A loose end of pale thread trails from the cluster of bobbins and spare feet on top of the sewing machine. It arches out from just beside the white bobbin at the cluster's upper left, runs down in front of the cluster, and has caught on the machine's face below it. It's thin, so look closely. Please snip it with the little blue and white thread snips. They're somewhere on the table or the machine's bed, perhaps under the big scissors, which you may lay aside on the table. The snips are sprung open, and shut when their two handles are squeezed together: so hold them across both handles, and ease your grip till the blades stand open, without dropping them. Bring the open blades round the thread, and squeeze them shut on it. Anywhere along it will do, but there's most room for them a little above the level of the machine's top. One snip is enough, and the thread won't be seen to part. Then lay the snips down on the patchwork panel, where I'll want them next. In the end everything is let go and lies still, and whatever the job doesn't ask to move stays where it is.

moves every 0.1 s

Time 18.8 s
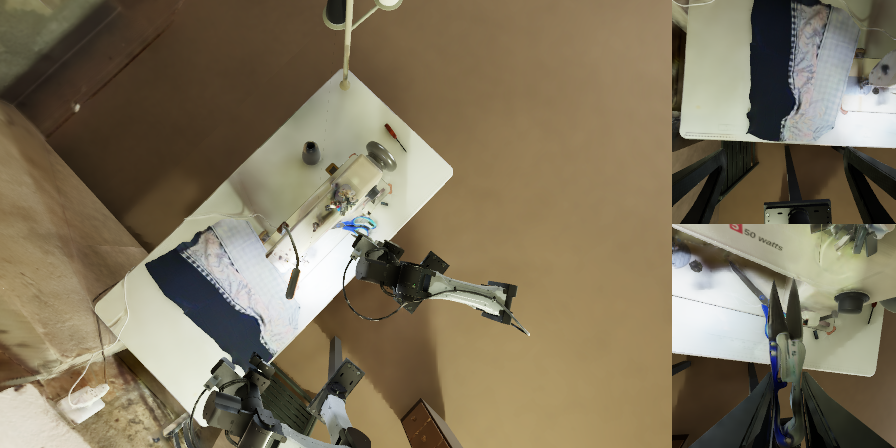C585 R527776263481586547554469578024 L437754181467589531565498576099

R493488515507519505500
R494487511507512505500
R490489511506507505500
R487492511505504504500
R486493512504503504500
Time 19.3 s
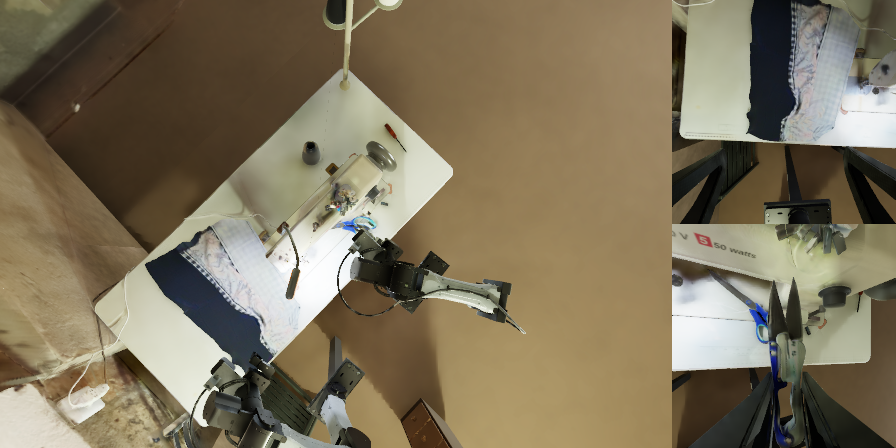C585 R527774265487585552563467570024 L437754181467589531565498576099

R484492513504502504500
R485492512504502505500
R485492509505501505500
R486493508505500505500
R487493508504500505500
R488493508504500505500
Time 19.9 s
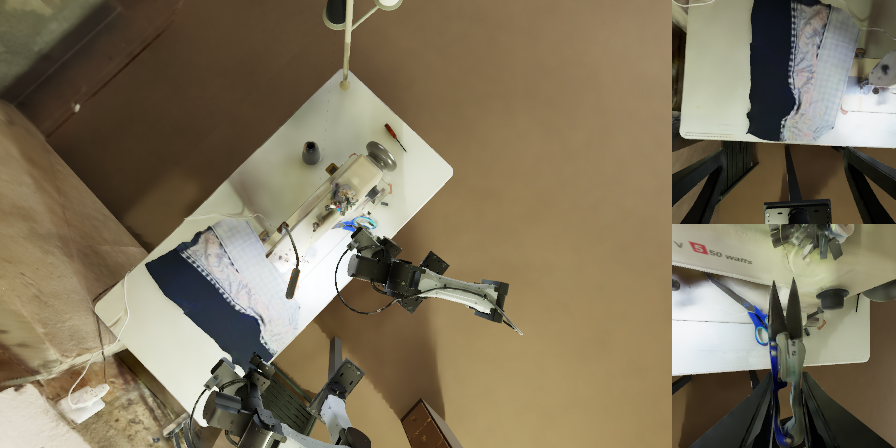C585 R526774266488585552564467569024 L437754181467589531565498576099

R487493507504500505500
R489494507504500504500
R492496505503500502500
R496497503
R499498501
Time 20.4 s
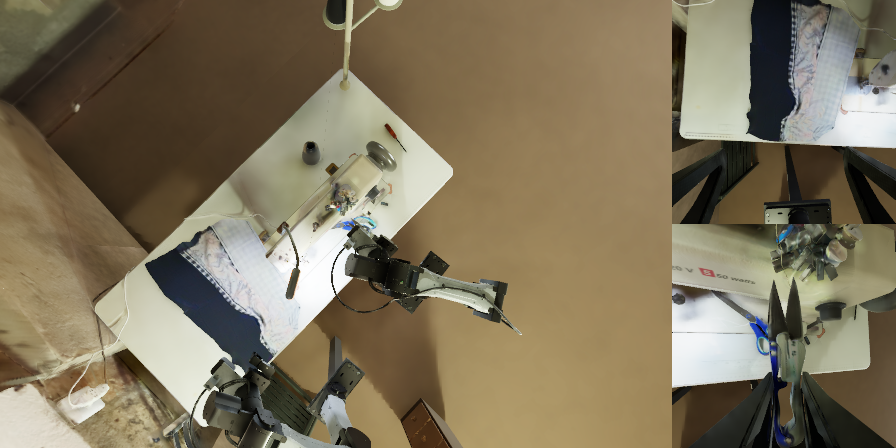C585 R523773268485582555566467568024 L437754181467589531565498576099

hold
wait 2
R498501503
R496502506
R492501508
R489500508
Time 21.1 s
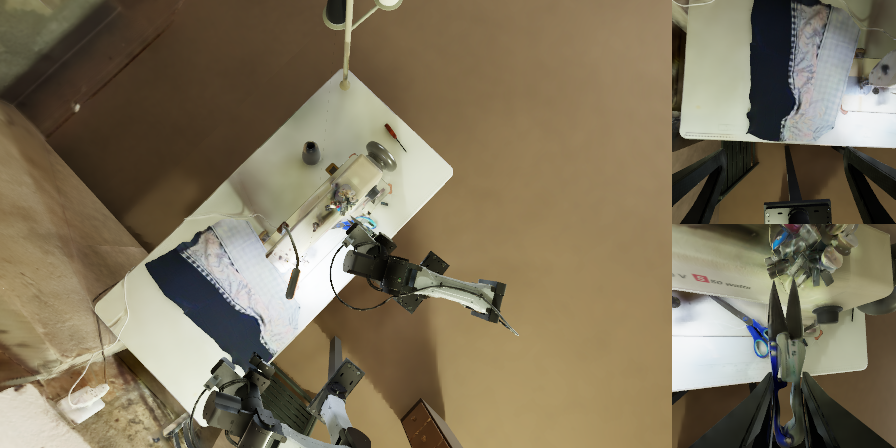C585 R522772270486582556566466567024 L437754181467589531565498576099

R488499507
R489499506
R490500504
R490501503
R490501503
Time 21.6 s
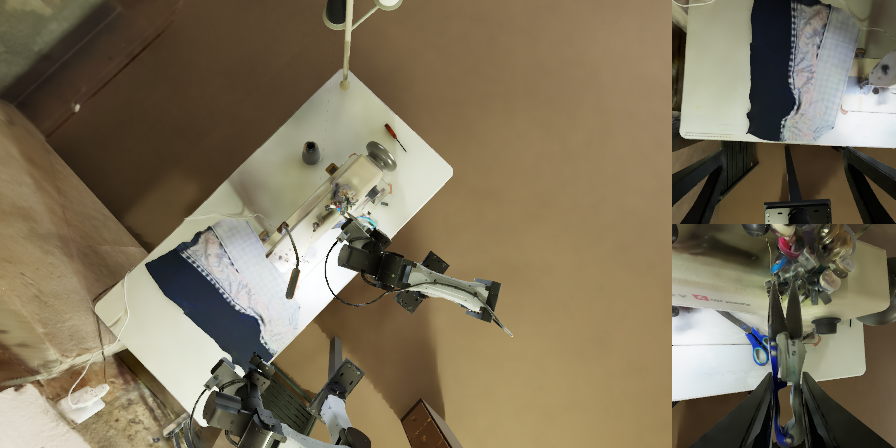C585 R519772273486581556566465567024 L437754181467589531565498576099

R490501503
R492501501
R494501499498499502500
R496502497498499502500
R496502497498499502500
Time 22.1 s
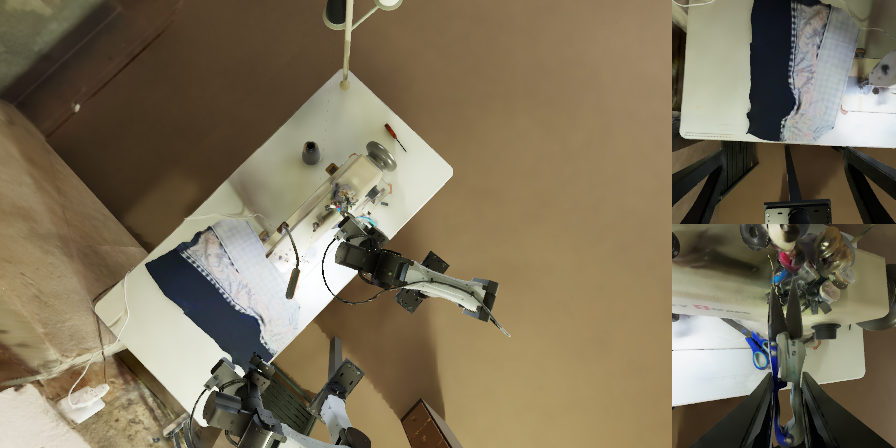C585 R517771274486581557566465566024 L437754181467589531565498576099

R497502497498499501500
R498503497
R498502497
R498502498
R499502498
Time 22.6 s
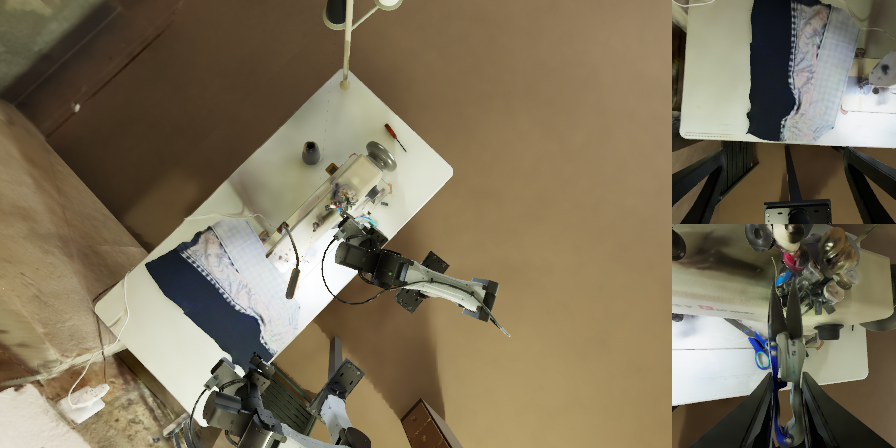C585 R516772274485582556566466567024 L437754181467589531565498576099

hold
hold
hold
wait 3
R501501500499500500487
R501501501499500500487
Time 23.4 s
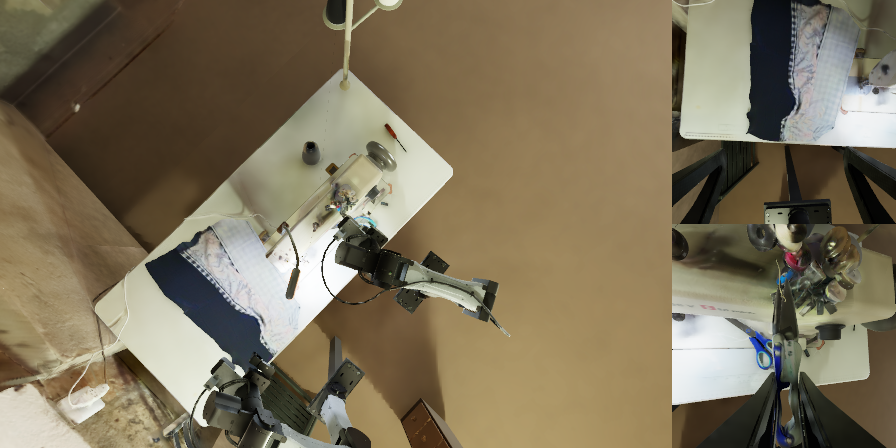C585 R516772274485582555566467568019 L437754181467589531565498576099

R500501500500500500491
R500501500500500500492
R500501500500500500492
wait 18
R504500497 L489500490501500501500
R507500495 L478500479501500503500
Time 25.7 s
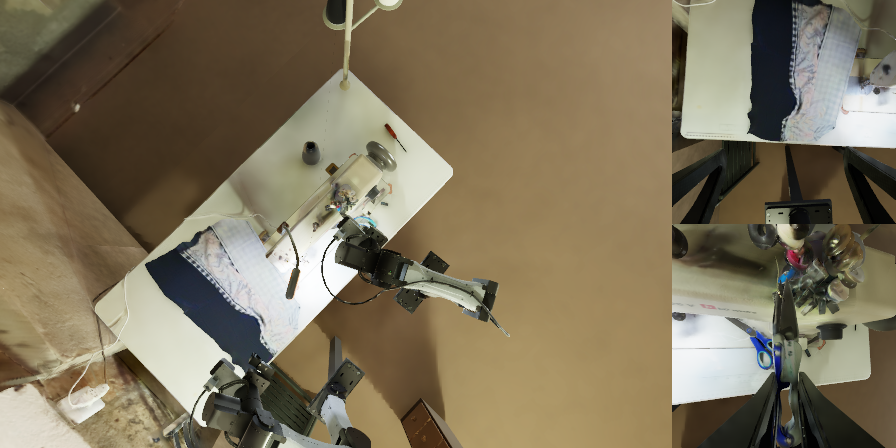C585 R516772274485582555566467568019 L436754179466589530564499577099

R508500494 L475500478502501503500
R512499491 L472500480503503504500
R516500487 L471499482504506504500
R516501487 L473498484504505505500
R513502487 L471495483504506506500
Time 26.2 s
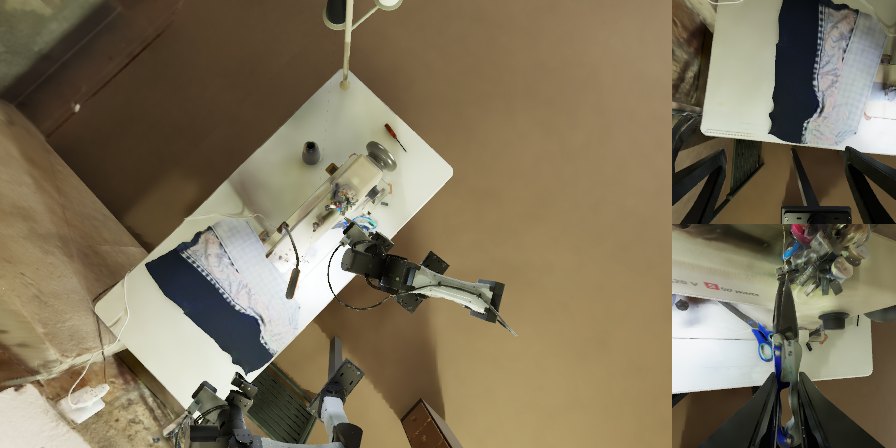C585 R520773270483582554565468569019 L426755168463588529561499579099

R509503488500502500490 L469493483504507507500
R506504490 L471492484504506507500
R500509482497502500490 L480493493504506506500
R495513474496501501490 L491493503503506504500
R491517467494501501490 L496492506503505504500
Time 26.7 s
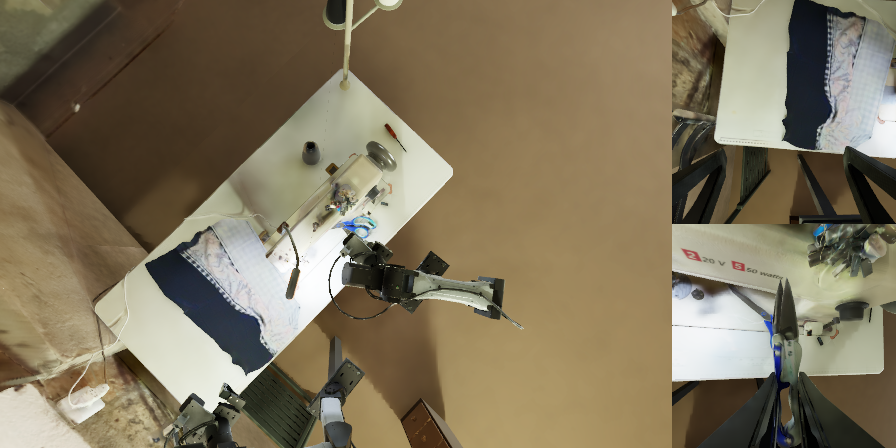C585 R519776261480584551562471572019 L418755161461586532563500578099

R488521465493502500490 L496492505503504503500
R486522465491503500490 L497494505503503502500
R486523464491503500490 L497494505503503502500
R491516475493503501490 L497496503502502502500
R488516474492503502490 L498498502
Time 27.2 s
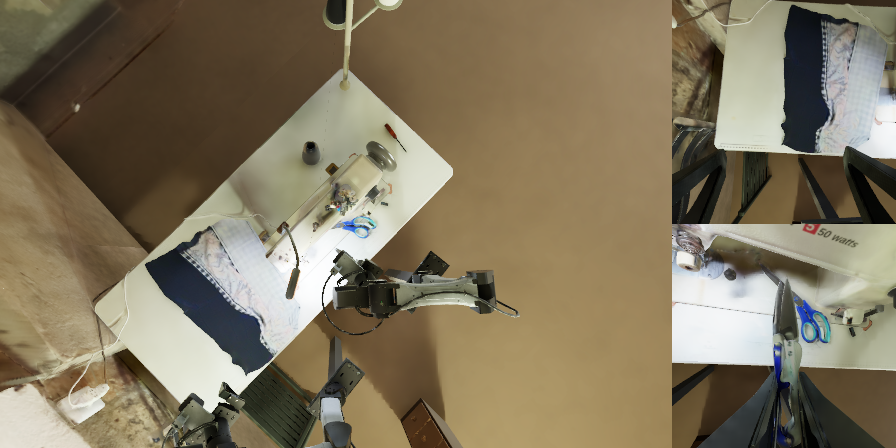C585 R513784248480588543560477576019 L418754162460585535565500576099

R485517472492502502490 L498499501
R480521465491500501490
R485517473493501500490
R484516474493502500490
R482516472492501501490
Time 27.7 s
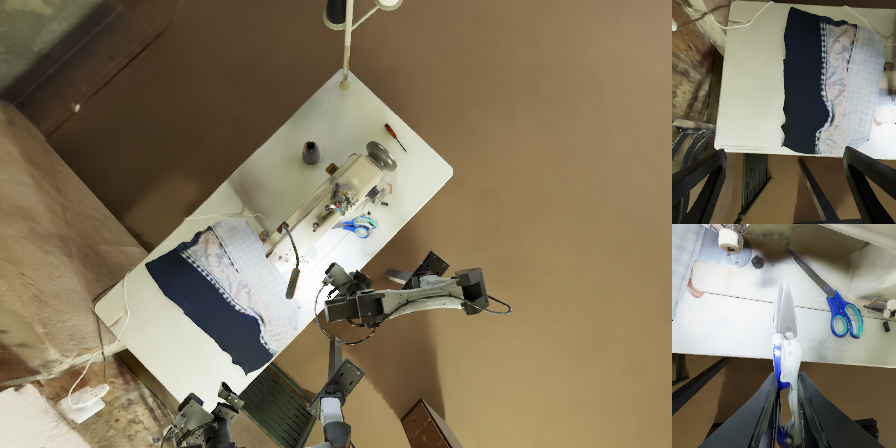C585 R507791238480592535559483579019 L417754163460584536566500575099

R477519466492500500490
R481513474493500501490
R477511474493501502490
R473508472493500503490
R468512467492499502490
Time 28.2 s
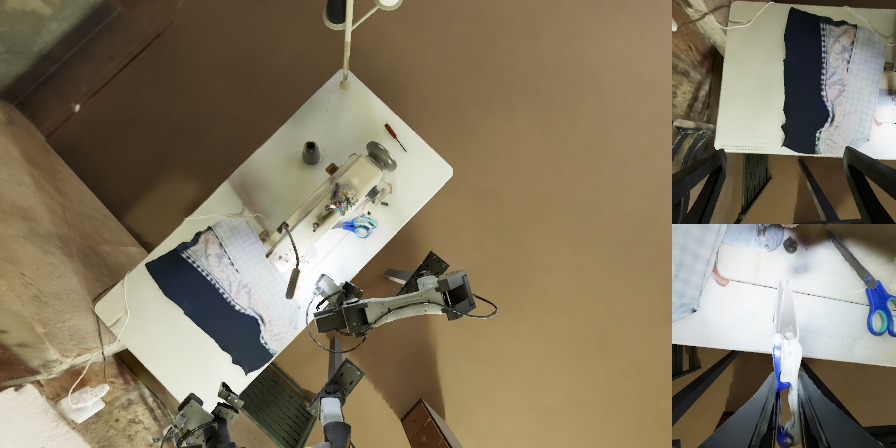C585 R501798229481594529557487581019 L417754163459584536566500575099

R474509474494500502490
R472508476494500502490
R469507475494500503490
R463511471494499502490
R472509477495499502490
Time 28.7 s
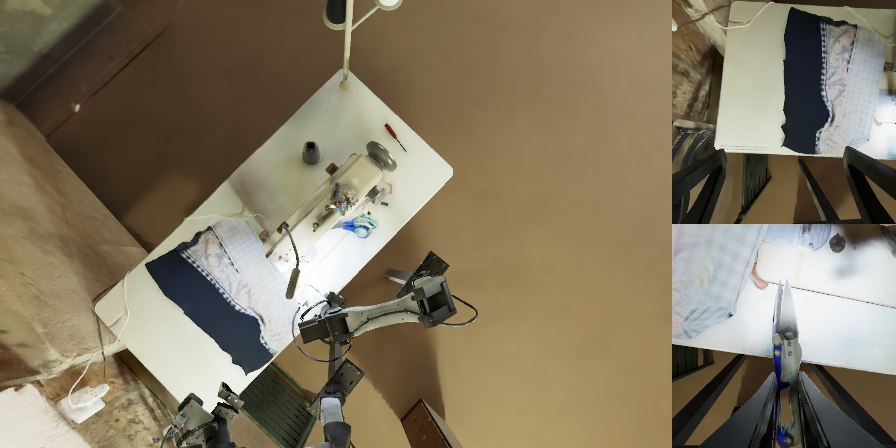C585 R489804219480596521555493583019 L417754163459584536566500575099

R470508479496499502490
R467507480496499502490
R459509478497498503490
R470508482498498502490
R470508485498498502490
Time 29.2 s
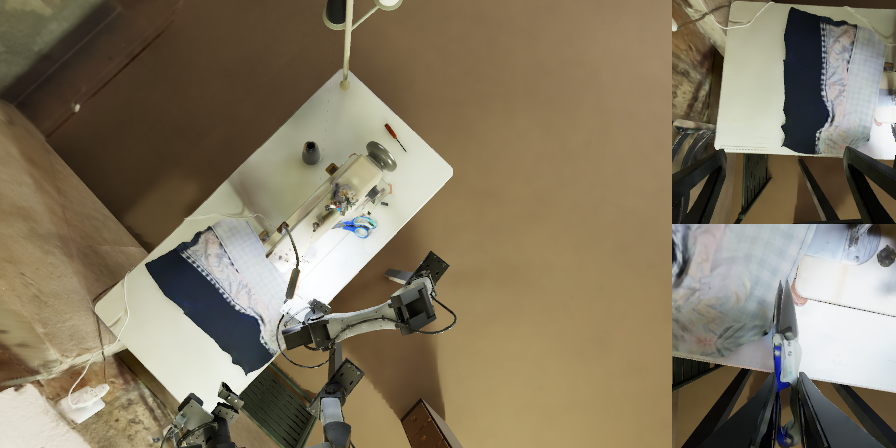C585 R477809213477596518554497584019 L417754163459584536566500575099

R465507486499498502490
R457509485499497502490
R468509489
R469510492500497502490
R466509494501497502490
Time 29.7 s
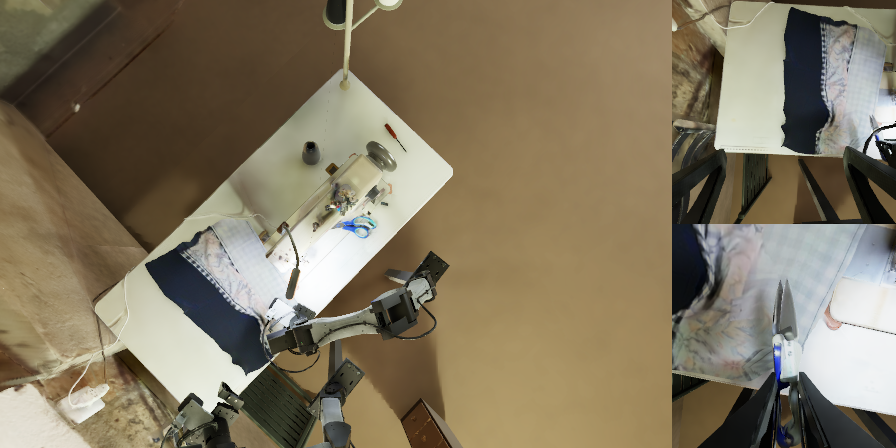C585 R464813209475595517552499586019 L417754163459584536566500575099

R457510493502497503490
R467509496502498502490
R469512500503498502490
R469512502503498503490
R465512502503498503490
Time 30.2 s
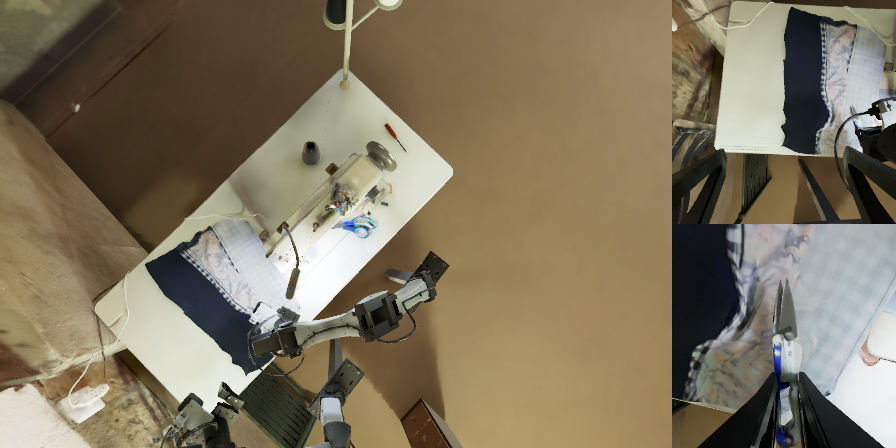C585 R452817206471594516550500587019 L417754163459584536566500575099

R474511503504499503490
R481511504504499502490
R485511504503499502490
R486509503503500502490
R489511503503500502490
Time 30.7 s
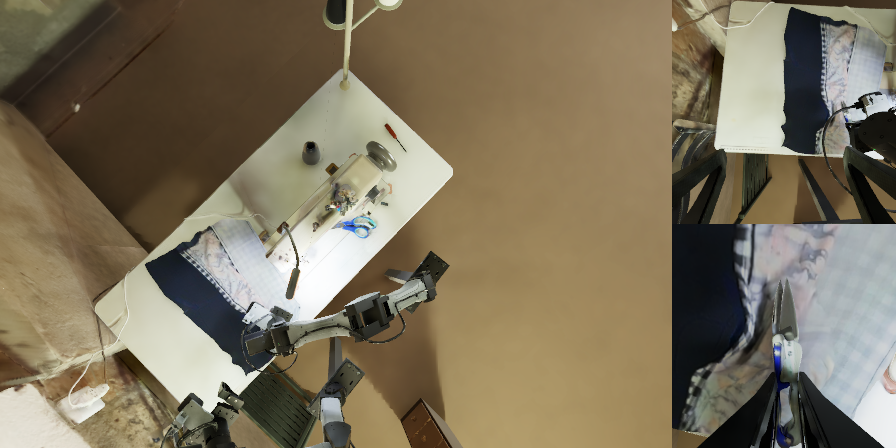C585 R446822206469594517548500587019 L417754163459584536566500575099

R492511503
R493511503
R495514503
R498517504
R500520505503500498490
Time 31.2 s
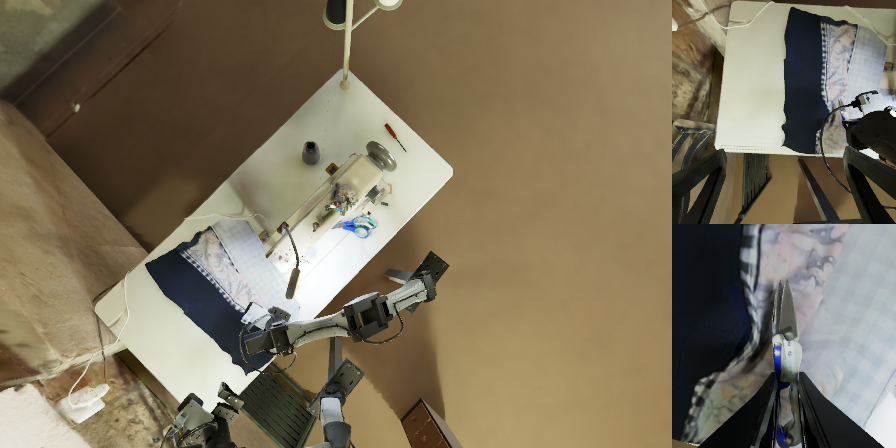C585 R443823206467593517548502587019 L417754162459584536566500575099

R501519505503500498490
R500516504503500498490
R500512505
R500510505
R500509504
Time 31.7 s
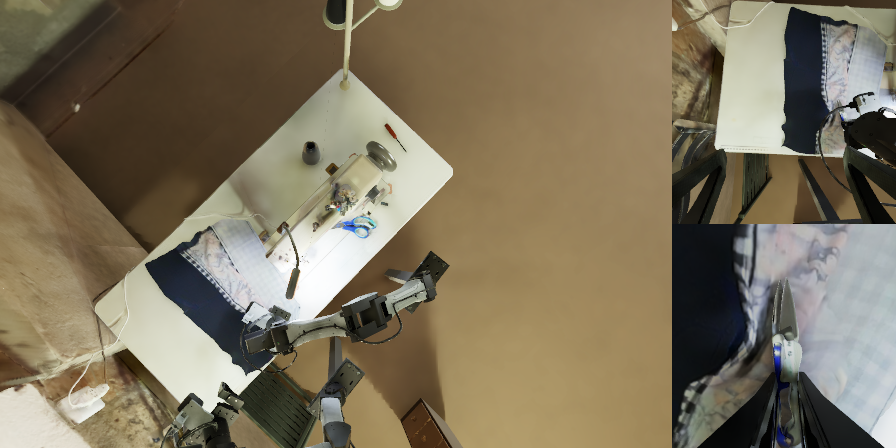C585 R444826206467593517548501588019 L417754162459584536566500575099

R500509504
R500508504
R500505503
R499500502
R500500501500500500528
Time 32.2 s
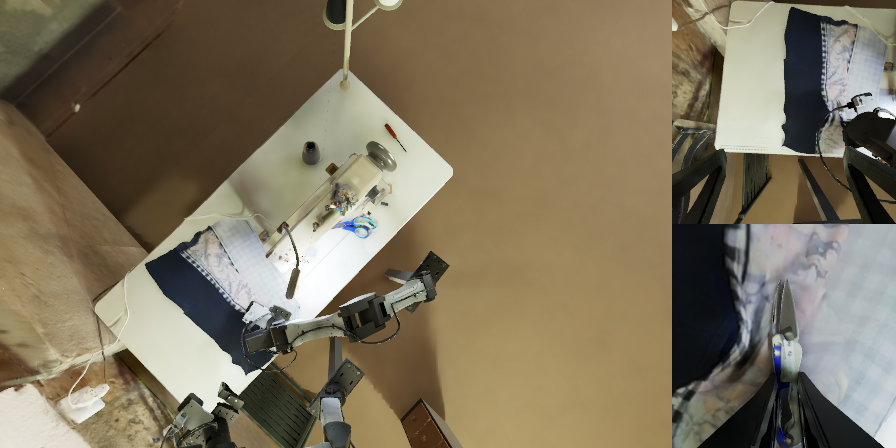C585 R444828206468593519548499588023 L417754162459584536566500575099

R500500501500500500528
R500500501500500500518
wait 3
R501497499
R502493498
R505480498
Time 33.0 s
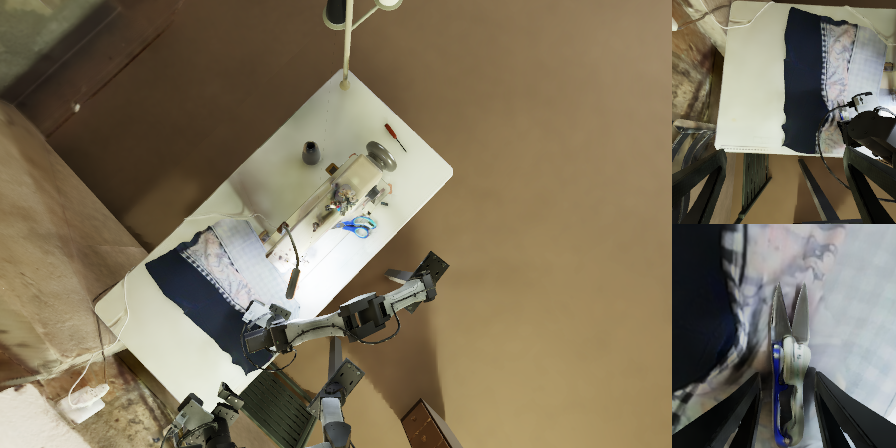C585 R444828207469593519548498587045 L417754162459584536566500575099

R509466497
R511449497
R512433496
R507437495498501504500
R505450495498501505500
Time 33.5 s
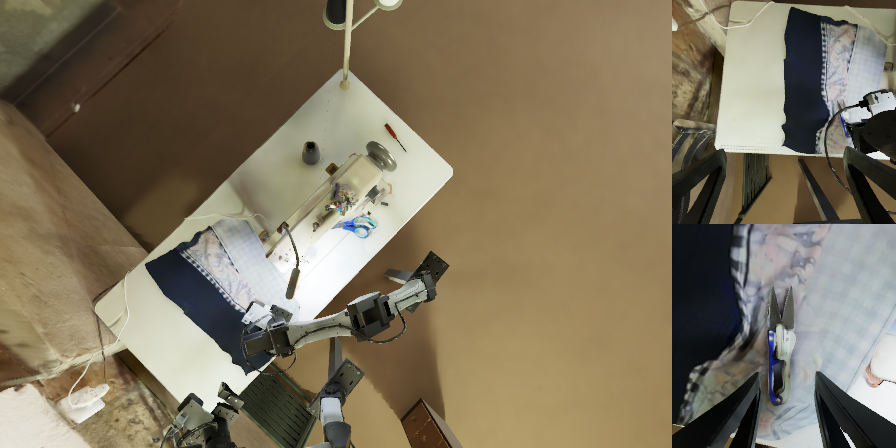C585 R446817207470593520548497588045 L417754162459584536566500575099

R505470496499501503500
R506482497
R505484497
R503483496
R501483496498501503500
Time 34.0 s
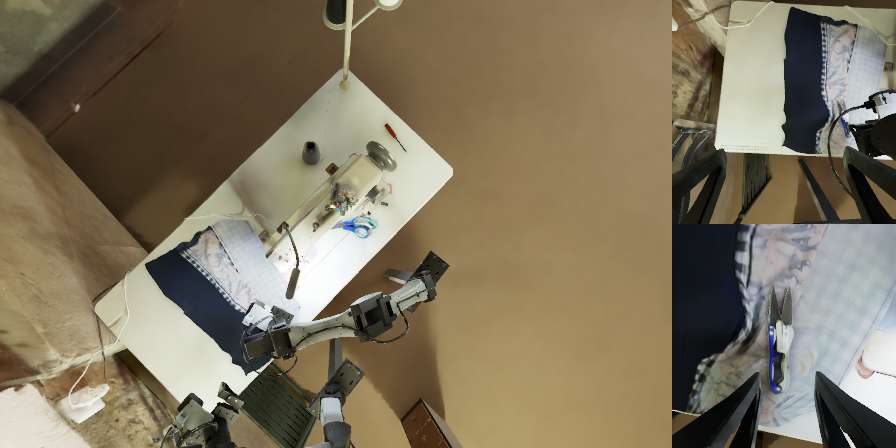C585 R448814207471593520548497588045 L417754162459584536566500575099

R499484498498501503500
R498487499499501503500
R498494500
hold
R500502500
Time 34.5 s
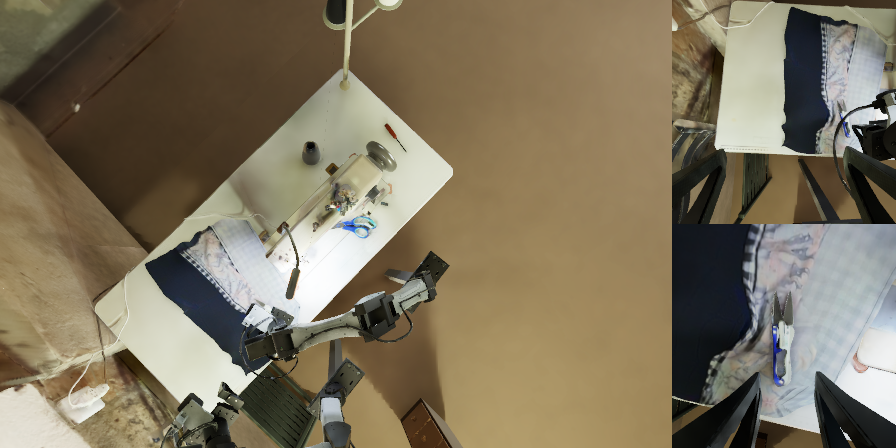C585 R448810207468593519549499587045 L417754162459584535566500575099

R500502500
R500502500
R500502500
R500502500
R500502500
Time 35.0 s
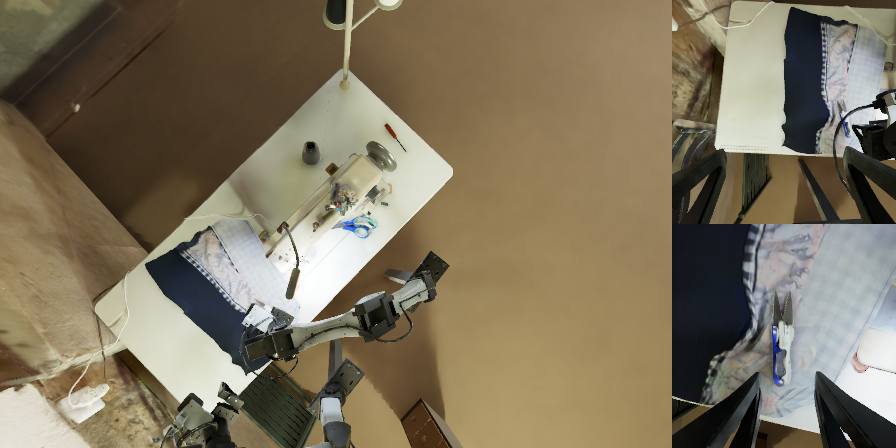C585 R448810207468593519549499587045 L417754162459584535566500575099

R500502500
R500502500
R500502500
R500502500
R500502500
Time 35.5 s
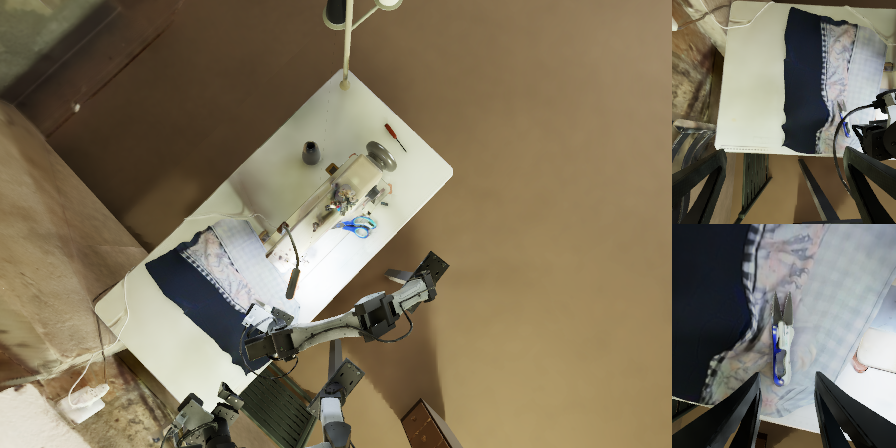C585 R448810207468593519549499587045 L417754162459584535566500575099

R500502500
done
